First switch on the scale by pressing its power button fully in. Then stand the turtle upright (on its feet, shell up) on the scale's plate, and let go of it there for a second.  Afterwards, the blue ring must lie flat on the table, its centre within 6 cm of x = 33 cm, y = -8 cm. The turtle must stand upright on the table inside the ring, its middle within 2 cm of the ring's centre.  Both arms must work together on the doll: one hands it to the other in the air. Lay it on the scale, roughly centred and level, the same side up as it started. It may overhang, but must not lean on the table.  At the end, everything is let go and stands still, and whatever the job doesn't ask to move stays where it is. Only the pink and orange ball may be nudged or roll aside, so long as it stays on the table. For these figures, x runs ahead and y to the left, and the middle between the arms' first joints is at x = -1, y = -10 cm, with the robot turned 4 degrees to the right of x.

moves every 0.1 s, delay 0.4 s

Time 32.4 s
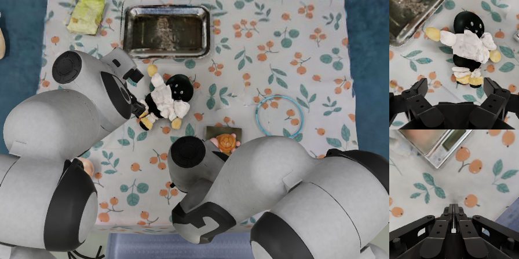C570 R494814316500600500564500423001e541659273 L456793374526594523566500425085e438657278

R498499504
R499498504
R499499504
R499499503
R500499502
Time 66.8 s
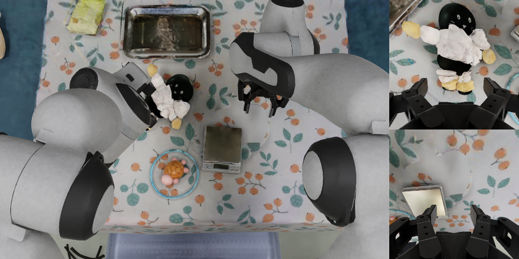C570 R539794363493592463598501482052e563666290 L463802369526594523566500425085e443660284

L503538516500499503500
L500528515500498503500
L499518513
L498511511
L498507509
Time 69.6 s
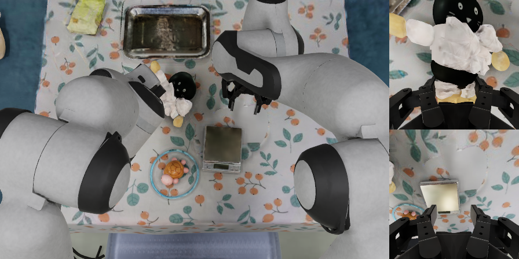C570 R529789363492593464599502484052e559665288 L468812374525594523564502423053e448667294

R453493509498502499500 L512480458499521500490
R460496509497503500500 L511482461499518499490
R463501508497503500500 L512483460499519499490
R468505508496503500500 L512484460499519499490
R471507508496503500500 L512485460499519500490
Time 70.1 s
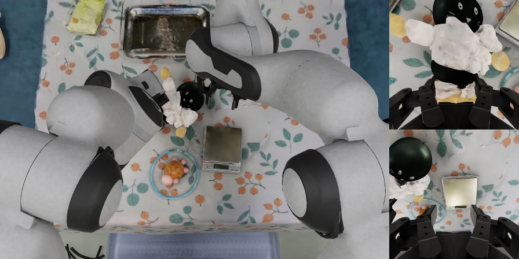C570 R513783364494594465599501485052e554665288 L472807366529594518550501413053e446662287

R478507508496503500500 L508486467500514500490
R482508507496503500500 L507486470500512500490
R487509506497503499500 L505487472500511500490
R489509505497503499500 L505487473499510499490
R489509505497503499500 L504487474499510499490
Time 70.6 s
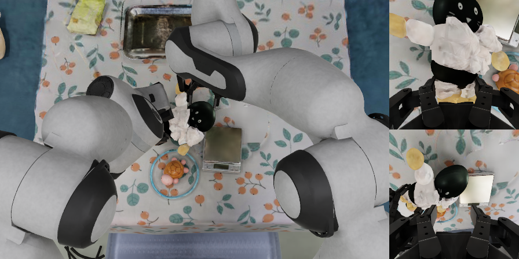C570 R502781364494594466599501485052e552666290 L476806357532594511532500405053e445660282

R489509505497503499500 L504487476499509499490
R489509506498503499500 L503487476499509500490
R489509506498503499500 L504488476499509500490
R490509507498503499500 L503488477499508500490
R491509507498503500500 L502488480499506500490
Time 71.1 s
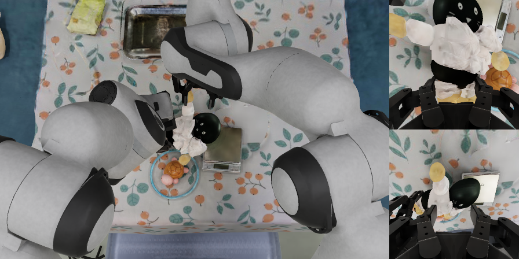C570 R499782364494593465599501485052e551667291 L479806351533594507520501402053e444659280

R491508508498502500500 L500488482499504500490
R492508508498503500500 L499488484499503500490
R492507508 L499488485
R492507508 L499488485
R493507508 L499488485
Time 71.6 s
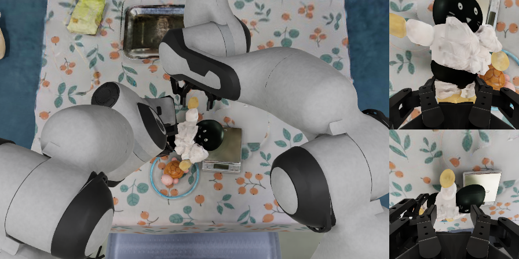C570 R498783363494593464599501485052e551668292 L480806349533594505513501401053e444658278

R495506506 L499488487
R499504503 L499488492
R502501501 L500490498
R504498499 L500493502
R505497499501498498500 L501498503
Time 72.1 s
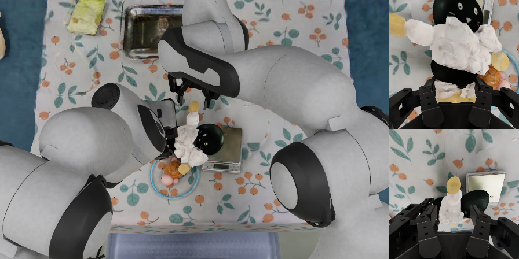C570 R496784365492593463598501482052e551669294 L480805346533594503510500400053e444657277

R504497498 L500502503
R503497498 L500504502
R503498498 L500504502
R503498498 L501504502
R503498498 L501504502
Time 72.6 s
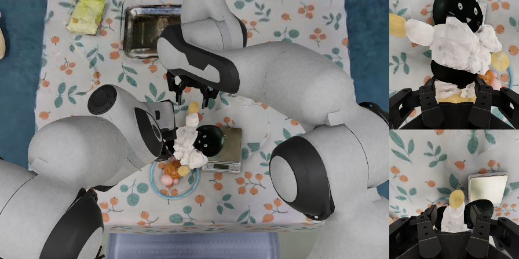C570 R496786366492592462598501482052e551671296 L480801344534594504511500401053e442656272

R503498498 L501504502
R503498498 L501504502
R503498498 L501503502
R502499498 L501502503
R502500497 L501501504
R501501497 L501500504
R501501498 L501500503
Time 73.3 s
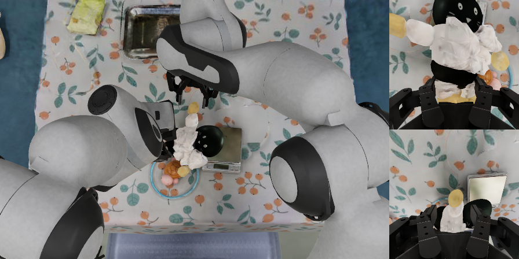C570 R496785366493592462599501483052e551671296 L480802344534594503511499401053e442656273

hold
hold
hold
R499500502
R499500502
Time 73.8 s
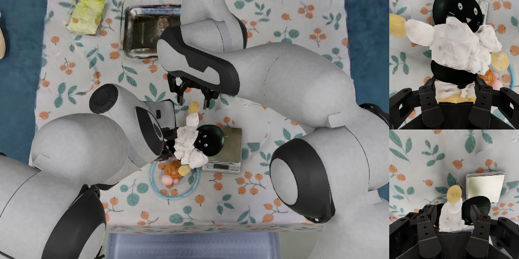C570 R497785365494592462599500483052e551670295 L480802345534594503511499401053e442656274

R498500502
R498500502
R498500502
R498515497
R498529493499499501500
R498540489
R498539489497499501500
R497534493
R497524498
R497515502
R497510504
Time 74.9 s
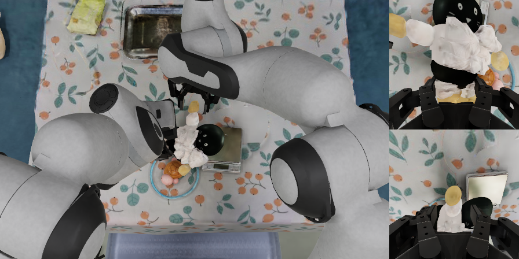C570 R497790363493592463599500483052e551670296 L480802345534594503511500401053e442656274

R497508504
R497508504
R497508504
R497508504500498500460
R497507504500499500460
